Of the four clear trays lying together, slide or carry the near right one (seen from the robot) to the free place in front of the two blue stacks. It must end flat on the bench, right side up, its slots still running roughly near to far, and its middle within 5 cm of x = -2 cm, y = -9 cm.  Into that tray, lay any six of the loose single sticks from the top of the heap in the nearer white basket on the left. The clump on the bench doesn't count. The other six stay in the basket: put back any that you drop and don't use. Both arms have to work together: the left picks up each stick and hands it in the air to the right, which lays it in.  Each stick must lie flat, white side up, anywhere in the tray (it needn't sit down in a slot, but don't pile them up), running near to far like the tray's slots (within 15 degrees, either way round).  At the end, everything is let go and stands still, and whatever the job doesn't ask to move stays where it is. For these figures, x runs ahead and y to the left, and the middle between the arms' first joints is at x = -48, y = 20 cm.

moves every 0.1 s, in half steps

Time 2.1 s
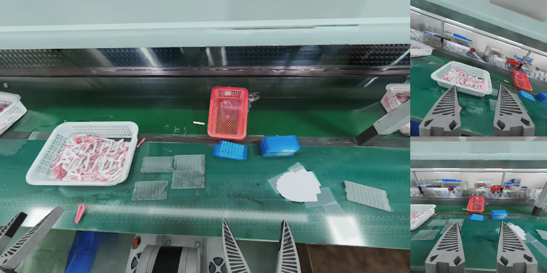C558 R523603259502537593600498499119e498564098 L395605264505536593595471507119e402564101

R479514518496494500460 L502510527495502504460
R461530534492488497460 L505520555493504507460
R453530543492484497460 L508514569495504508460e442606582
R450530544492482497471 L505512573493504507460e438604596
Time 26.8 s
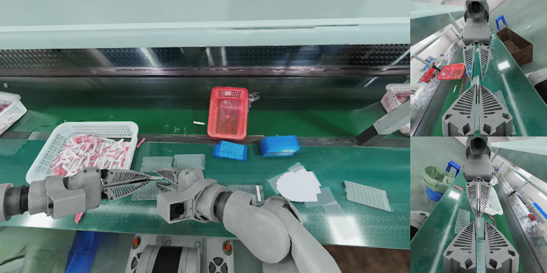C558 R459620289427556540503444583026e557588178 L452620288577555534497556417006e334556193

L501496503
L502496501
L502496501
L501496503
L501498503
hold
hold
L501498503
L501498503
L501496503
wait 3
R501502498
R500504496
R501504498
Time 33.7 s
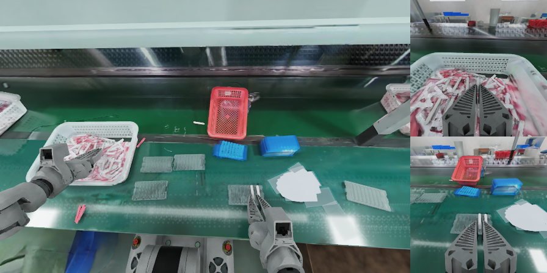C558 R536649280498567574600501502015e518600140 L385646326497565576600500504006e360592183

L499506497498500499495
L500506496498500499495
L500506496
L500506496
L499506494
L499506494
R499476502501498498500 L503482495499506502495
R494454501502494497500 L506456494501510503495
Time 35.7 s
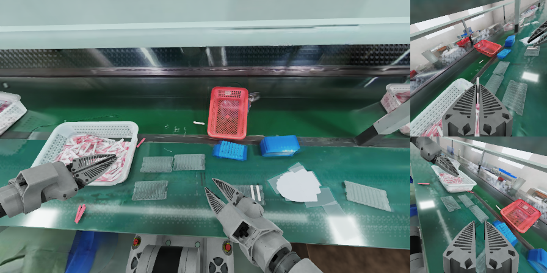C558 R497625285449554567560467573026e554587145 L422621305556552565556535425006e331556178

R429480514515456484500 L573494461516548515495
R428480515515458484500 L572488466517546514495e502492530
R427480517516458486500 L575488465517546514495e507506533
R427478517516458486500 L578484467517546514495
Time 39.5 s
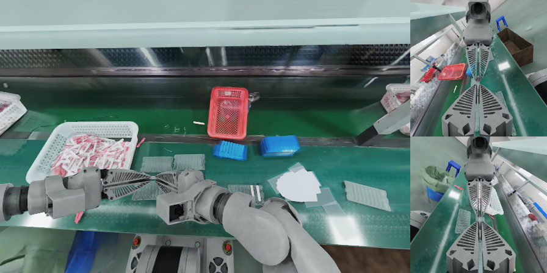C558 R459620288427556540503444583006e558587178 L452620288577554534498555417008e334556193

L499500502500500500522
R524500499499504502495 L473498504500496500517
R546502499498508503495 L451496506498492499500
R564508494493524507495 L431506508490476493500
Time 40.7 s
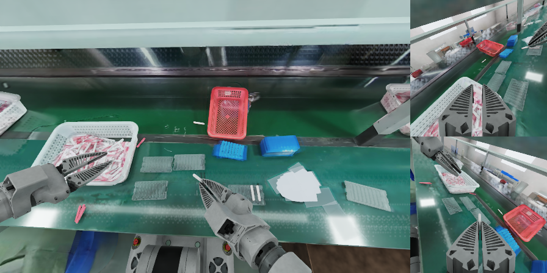C558 R494626286452554569562466571006e553588146 L414619306549551571565534431026e332559172

R562520485485542516495 L437508531485456486500
R563518488486542515495 L438502534488456485500
R564516489486542515495 L437500535488454485500e538570503
R566516490487542516495 L438504536486454484500
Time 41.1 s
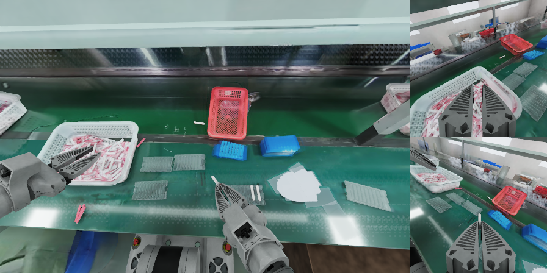C558 R507629284468557575583479552006e543592139 L399620313528555579586521455026e338571171

R569516490487542516495 L442506539488456482500
R567520488486542515495 L443518540489456484500
R568520491486542515495 L443532537488454485500
R565526495489542514495 L452546533486454484500
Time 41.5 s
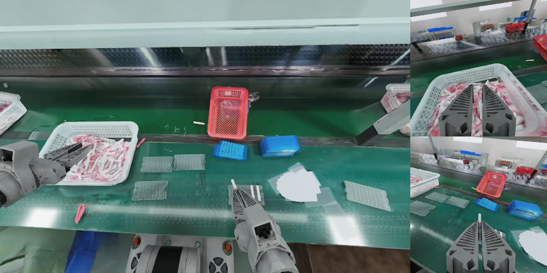C558 R521635282485563576596491526006e530597138 L385625320506559580598510485026e350585177

R565534495489542514495 L461556532488456482500
R551542495491536513495 L474564526489464484500e562538537
R542546498492532512495 L481566521491468485500e547524530
R527542498496518507495 L483550520497482491500
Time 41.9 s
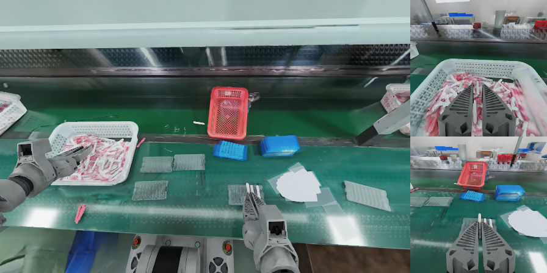C558 R532643281498567574600499504006e517600141 L377638324492565575600501510026e362593184

R514534500498506503495 L495540516499496494500
R506518502 L496520507
R503508499 L499508502
hold
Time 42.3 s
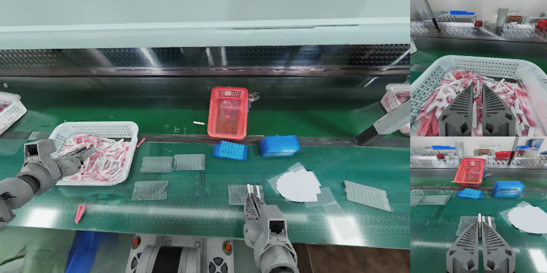C558 R533646281498567574600500502006e516600141 L376641326492566575599500511026e362593184

hold
hold
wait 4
R500502500 L500512500500498500500
R499506502 L501522503
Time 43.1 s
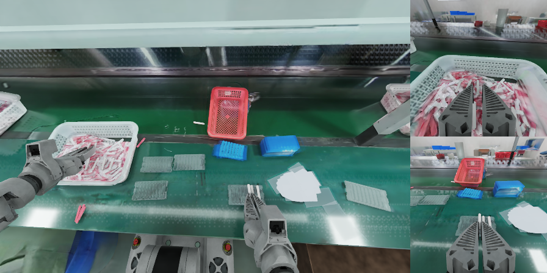C558 R533646281498567574600500502006e516600141 L377643326492565575599500511026e362593184

R498510503 L502524501
R495510504 L501520498500498500500
R496508502 L500514496
R499504502 L502510494
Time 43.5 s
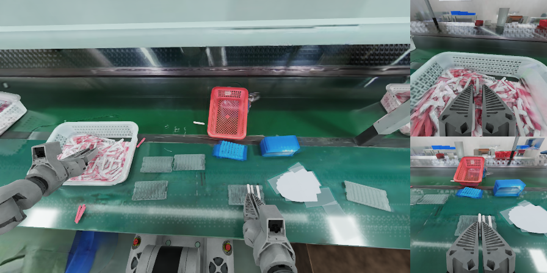C558 R533648282498567574600500502006e516600141 L377645326491565575599500512026e362594183

R497502501500500500514 L499508494500498500475e491494496
R497502501500500500509 L500506496498500499475e488494500
R497502501500500500506 L500506496498500499492
L502506497498500499495
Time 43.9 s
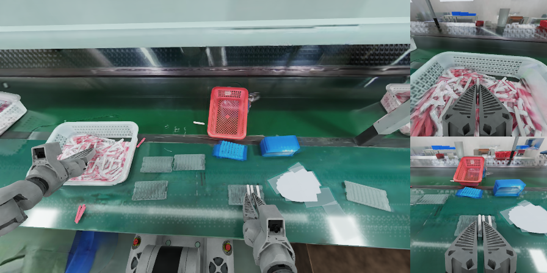C558 R533648282498567574600500502015e516600141 L377646326490565576599500513006e361593183

L502506497498500499495
L502506497498500499495
L502506497
L502506497
L502506497
L502506497
R496478500501496498500 L504478493499506502495
R493456500502490497500 L507450493501510503495
R479438503507476493513 L517416492507528507495
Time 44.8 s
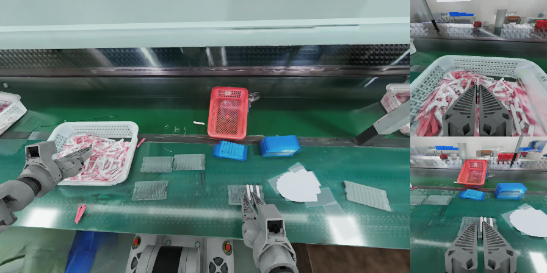C558 R530643282495566575600499508017e520599141 L378639325495564577600501506006e358590182

R468428505512464489513 L528400490511544512495
R451438506513458487508 L540414476512548518495
R441452507513458484500 L556432465512550518495
R435464508514458485500 L571458460512550518495e426412467
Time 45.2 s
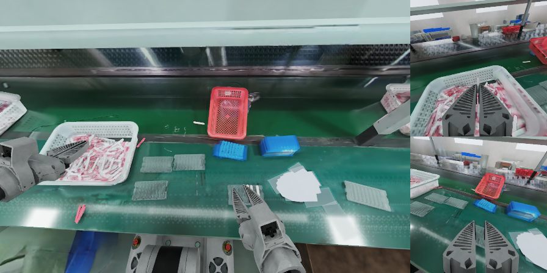C558 R520632284479560577593488534026e534595138 L388622321516557581596511473006e342577177

R432472509514456485500 L576478456514548519495
R432482506511456486500 L583494453512550518495
R434484507511456486500 L586502451511550516495
R435482508513458484500 L583502453512550515495
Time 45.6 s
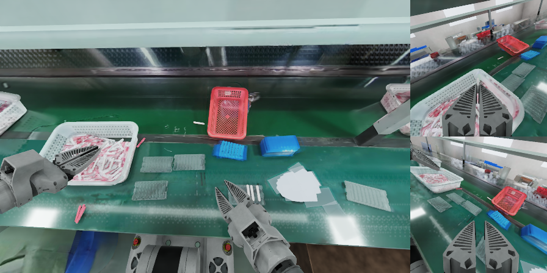C558 R506628285461556573577476559026e547590140 L405620313538552576578526443006e333562174

R436480511514458485500 L583502456514550516495
R436478511514456485500 L580504457514548516495
R436478511514456485500 L582500458512548515495
R435478513516458486500 L581496459513550513495
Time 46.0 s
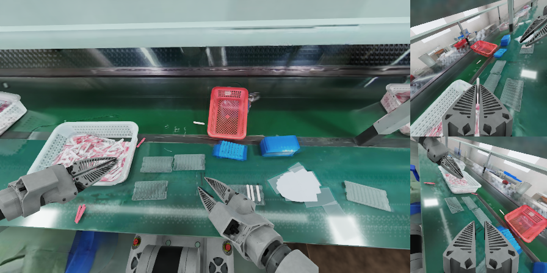C558 R492625286445554564553464576026e556587148 L423621303558551563550538423006e331554178

R435478515516458486500 L580488464515550514495
R434478514515458484500 L584486466516548515495e506502539
R434474517517458485500 L587482468517548514495e511516543
R431474518517458485500 L585478472515542510495
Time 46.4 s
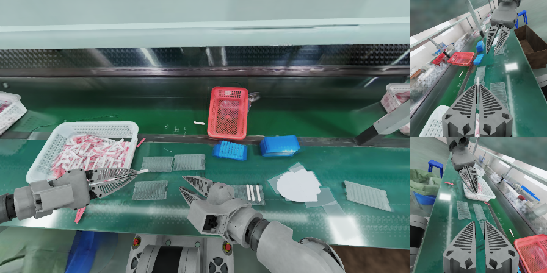C558 R476624286433555550524453585026e561585162 L441623292572554544516549414006e332554186

R430476519517458485500 L576474478515538510495
R437474521516468489500 L559476486513528506495
R443474522514478493500 L545478493509520504495
R451482516507490497500 L525486497506510502495
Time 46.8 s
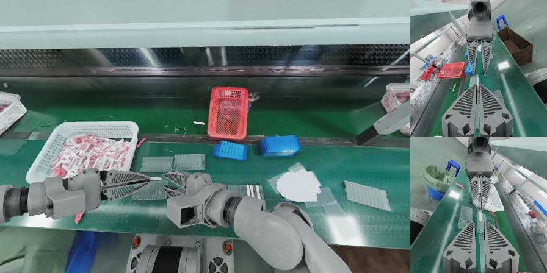C558 R463622287427556540503445584026e560586175 L451621288576555534497555416006e334557193

R462482514 L510486507
R481490507 L504492505
R495492504 L502492504
R502496504 L501494506
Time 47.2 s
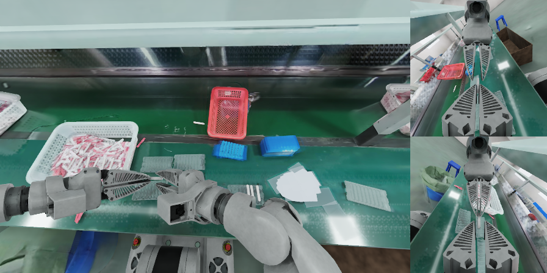C558 R459621288427556540503444583026e559587178 L452620288577555534497555417006e334557193

R501496503 L502494504
R501496503 L502494504
R501498503 L502494504
R501498503 L501494506
R501498503 L501494506
R502498504 L501496503
R502498504 L501496503
L501496503
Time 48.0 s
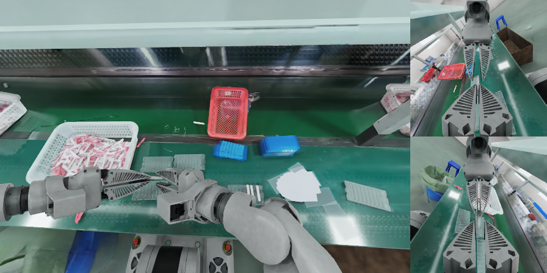C558 R459620289427556540503444583026e559587178 L452620288577555534497556417006e334557193

L501496503
L502496501
L502496501
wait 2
R500500500500500500474
R500500500500500500474
R500498500500500500492
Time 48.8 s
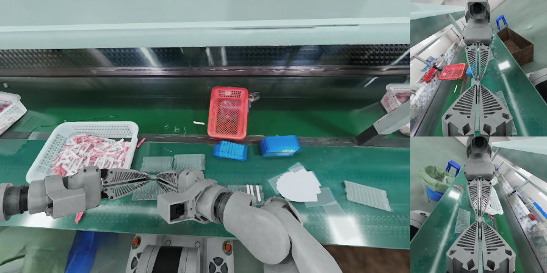C558 R459620289427556540503444583006e559587178 L452620289577554534497556417006e334557193

R500498500500500500495
R500498500500500500495
R500500500500500500495
L500500500500500500522
L500500500500500500522
R527500498498508503495 L472498503498496499517
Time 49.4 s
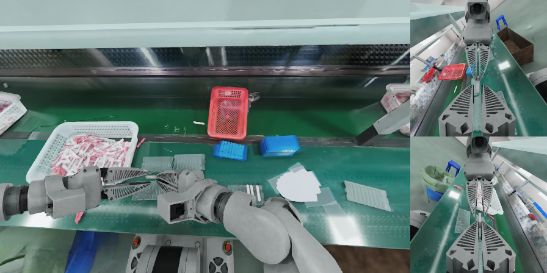C558 R460620289427555540504444583006e559587177 L451619289577554535498556417025e334556192

R556502498495516504495 L444496509497492498500
R576514489489532510495 L410504518487476494500
R582520484484544514495 L389508528483462489500
R579534473480546516495 L382526531479454489500e488498433
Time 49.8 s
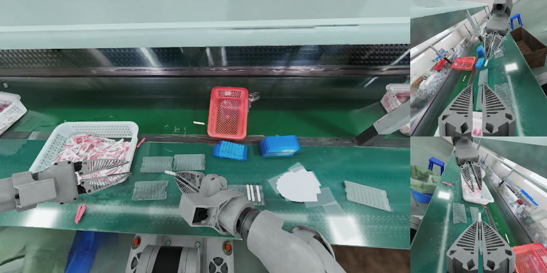C558 R476620290435553555528450582006e561585164 L433614296572551547518551416026e330549185

R574534474479546518495 L387536532476454489500e498526437
R570534476479548518495 L397532531474452485500
R569530478482548517495 L398522536476452485500
R568526480484548518495 L400520538478452486500
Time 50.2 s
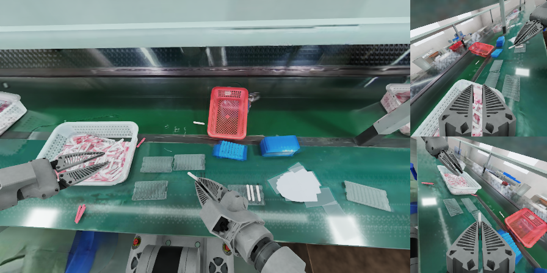C558 R491625287450554568560464572006e554588148 L411618305559553561551535421026e330553175

R570524481484550518495 L401516539478452486500
R570522483482550517495 L402512541478452486500
R572520485484550518495 L401510546481452485500
R574520488484550518495 L398514551483450486500e516544508
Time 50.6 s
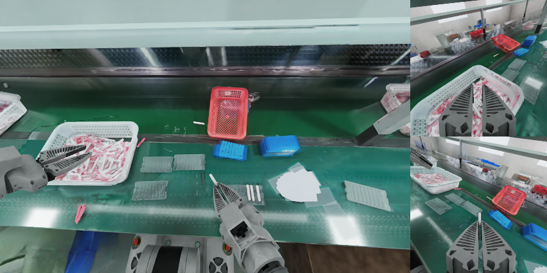C558 R506630284470558576585480549006e541593139 L391620313541557571578518440026e331558173

R575522487484550518495 L395522551483450486500
R574526488485550516495 L408542550483452486500
R575530491486550517495 L417562547483454486500
R564542494487546516495 L440566537485462486500
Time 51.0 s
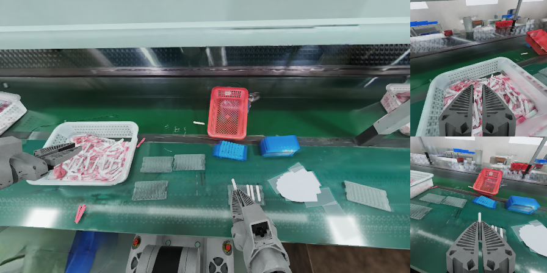C558 R522637282490564576598494518006e525598139 L373631322522564574594505467026e336568178

R557550496487544516495 L457566529489470488500
R535550497493526510495 L475554520494484494500
R517542499497510505495 L483542515
R510524499 L489520510
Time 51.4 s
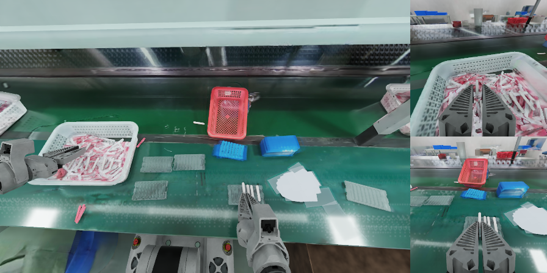C558 R528646281498568574600500503006e515600142 L368641326517566573597500477026e340573182

R506506499 L497504505
R503498502 L500498504
R503498502
R503498502
R503498502
R503498502
hold
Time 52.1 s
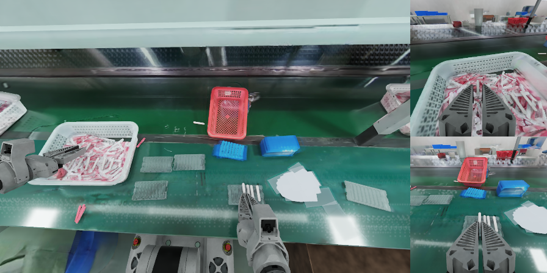C558 R528646281498568574600501503006e515600142 L367641326517566573597500477026e340573182

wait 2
R501504498 L502510501500498500500
R501508498501498498495 L502522501500494500500
R500510496 L500522500
R498510496500496500495 L500520500
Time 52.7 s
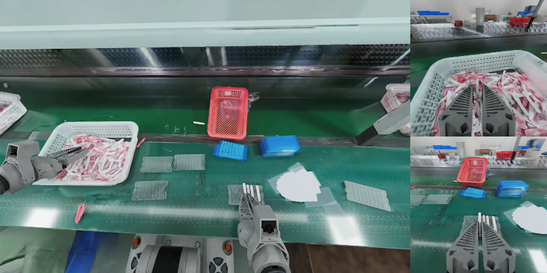C558 R529647281498567574600500503006e515600141 L368645327516566574598500479026e341575182

R495510497 L497514498
R499508497 L497510493
R499504497499500502514 L499508494500498500475
R499502497499500502509 L500508493498498499475
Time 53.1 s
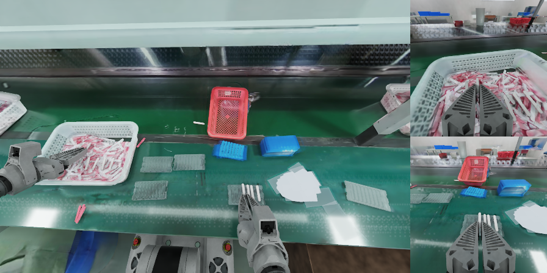C558 R528648281497567574600500504011e516600140 L368646326516565574598500480007e342575182

R501500498500500500507 L498506496498498499492
L498506496499500502495
L498506496499500502495
L496506495500500500495
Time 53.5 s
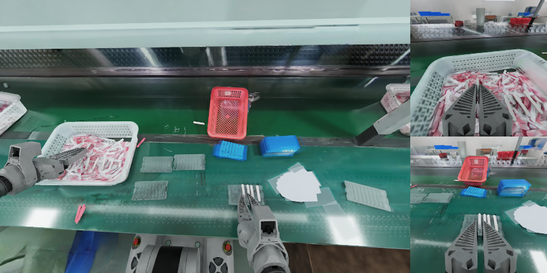C558 R528648281497567574600500504015e516600140 L368646327515565575598500480006e342576181

L496506495
L497506493
L499506494
L498506496
R497478501501496498500 L499482494
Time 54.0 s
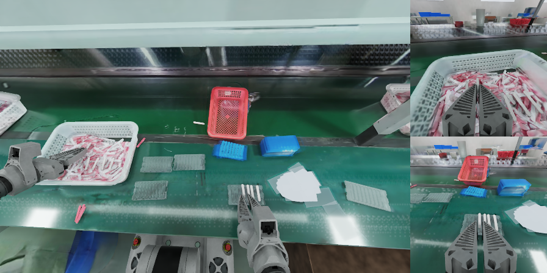C558 R529648281497567574600500504015e517599140 L368645326516565575598500480006e341575181

R493456500504492498500 L503458492499502502495
R476442504507476493513 L514424490506518506495
R463436505509464489513 L523404486510532511495
R453444506511458486507 L548410474513540513495
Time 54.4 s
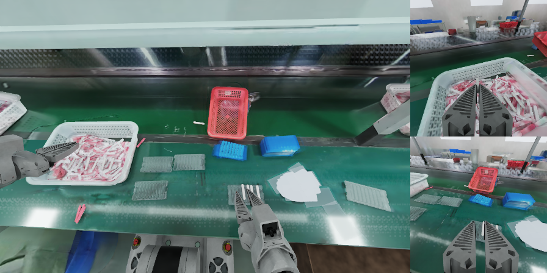C558 R523636282487563576597494522026e527597139 L372629325524561575594505466006e336568179

R444454506514458485500 L573424464515544514495
R436468506513458487500 L593460453515544514495
R438478508511458486500 L601484451515544514495
R441484510513458484500 L606500447515544514495
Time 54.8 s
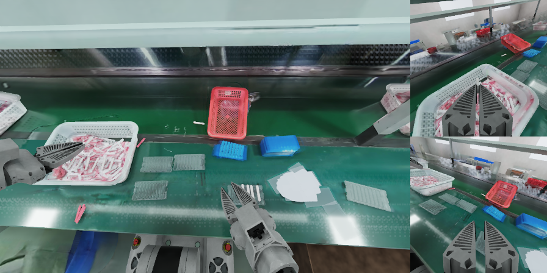C558 R511629284469557576586482548026e541592138 L390620317541556572578520440006e332559175

R438486508513458484500 L604502450515544514495
R433488504513458484500 L604502450516544513495
R434488507513458484500 L600498452516544513495e499492509
R434486510514458485500 L602498452516544513495
